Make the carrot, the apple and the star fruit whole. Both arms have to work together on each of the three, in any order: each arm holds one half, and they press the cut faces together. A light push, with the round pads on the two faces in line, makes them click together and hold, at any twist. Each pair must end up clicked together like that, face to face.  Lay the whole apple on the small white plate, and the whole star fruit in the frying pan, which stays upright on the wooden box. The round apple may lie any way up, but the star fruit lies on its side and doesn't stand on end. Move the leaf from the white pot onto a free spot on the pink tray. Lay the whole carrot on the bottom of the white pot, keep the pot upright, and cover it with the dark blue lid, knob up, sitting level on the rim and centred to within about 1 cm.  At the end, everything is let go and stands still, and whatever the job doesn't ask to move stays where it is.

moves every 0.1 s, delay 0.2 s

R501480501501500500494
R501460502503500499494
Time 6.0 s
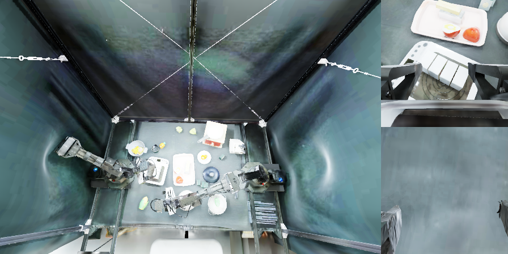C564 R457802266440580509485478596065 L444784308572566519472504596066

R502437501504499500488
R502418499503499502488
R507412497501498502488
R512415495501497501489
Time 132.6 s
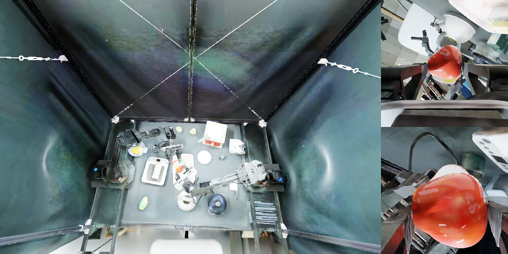C564 R484773310467569564428526436047 L478777316521527406418453468048

R497497500
R497497500
R497496501
R497497501
R496496500
R497497500
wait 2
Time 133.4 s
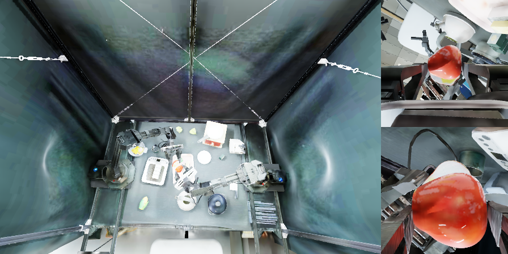C564 R483772310467569564428526436047 L478777316521527406418453468048

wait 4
R498502503498497499500 L502499499502502500500
R497503505496495499500 L503498497504505501500
R497503508496496499500 L505496495504505501500
R499501511497498500500 L506496494503504501500
R499500509 L506496495
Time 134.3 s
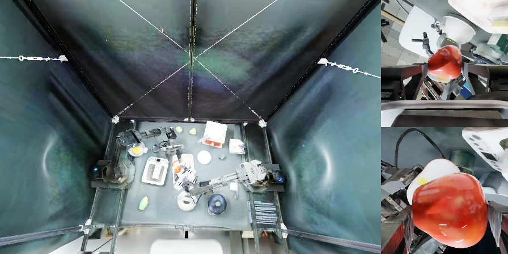C564 R481773310464570561431524432047 L478777316519529406417454469048

R499500507 L506496496
R499499508 L507495496
R498500510 L508495495
R496501511 L509494493
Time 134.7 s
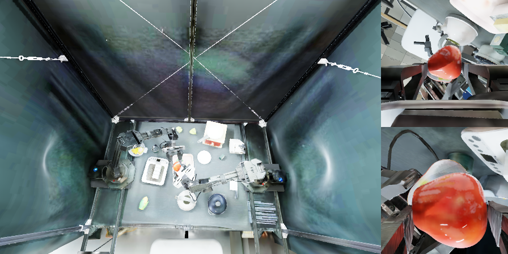C564 R480774312463572559432523430047 L479776314516530406417453471048

R494500512 L511493492
R495498512 L509494493
R497498510 L507494495
R497498510 L508494495
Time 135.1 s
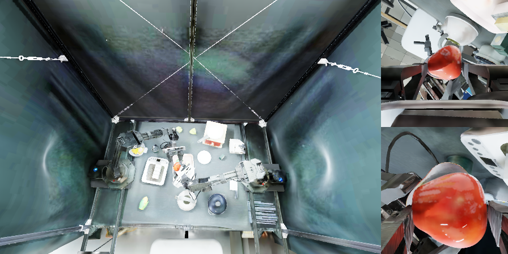C564 R479775312463572559433523430047 L480776313515530406417452471048

R497498510 L508493495
R497497510 L508494495
R496497510 L508494496
R497497510 L508494495
R497497509 L508494496
R497497510 L508494495
R497497510 L508494495
R497497510 L508494495
R497497510 L507493495
R497497510 L508493495
R497497510 L508494494
R497497511 L508494495
R497497510 L508494496
R499496508 L505495498
R500495506 L502497501
R500495507 L503497501500499498516
R500495507 L503497501500499498516
R500496506 L502497500500500499511
R501496504 L501497500
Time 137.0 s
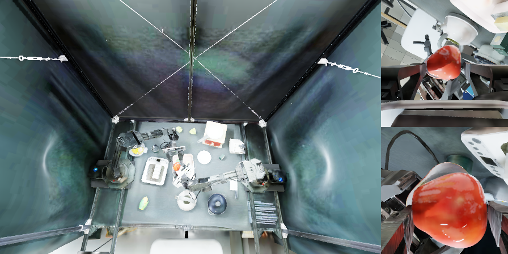C564 R479775313463572559433524430047 L480776313516530406417453471058

R501497501 L502498500
R501497502 L502498501
R501497502 L501498501
R501497502 L500493515
R501496501 L498489529
R501498501 L498488533
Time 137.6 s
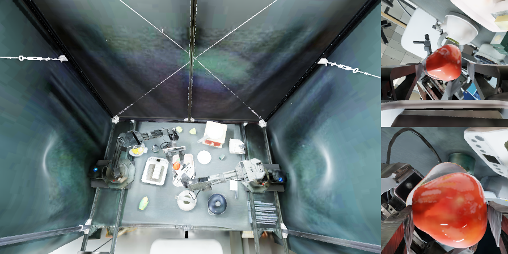C564 R479775314463572559433524430047 L480776313516530406417453471064

R501497502 L487488534506499498500
R501497501 L478487531511500497500
R501497502 L481487523511500496500
R512499511500501495500 L479488511512501495500
